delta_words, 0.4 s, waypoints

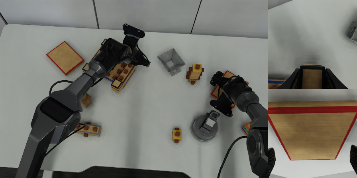R 361 901 399, 30 86 41, -80 0 59, 99. L 2 864 516, 26 86 43, 86 -1 -51, 31. Camera 943, 0 92 40, 100 0 0

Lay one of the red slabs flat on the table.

R open 1 L down 6 tipnear 1 tipleft 1 close 31
